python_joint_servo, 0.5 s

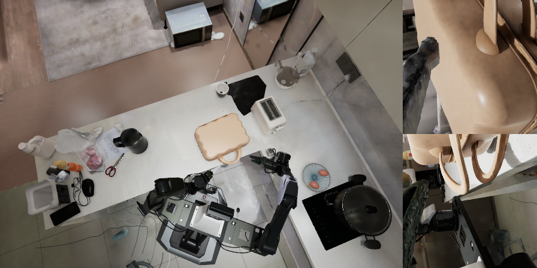R joints 5 136 -87 9 70 25, 438 -136 104, 4 95 -30, -4 -30 -95, 69. L joints -53 106 -16 -73 23 88, 283 65 160, 78 -46 -41, -34 23 -91, 68. Camera 118 85 1426, 27 10 -96, 34 -94 0
right.servo_j([0.090, 2.378, -1.514, 0.155, 1.223, 0.439])
right.gripper.move(0.069)
left.servo_j([-0.931, 1.852, -0.280, -1.268, 0.402, 1.537])
left.gripper.move(0.068)

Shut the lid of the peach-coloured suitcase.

finish()
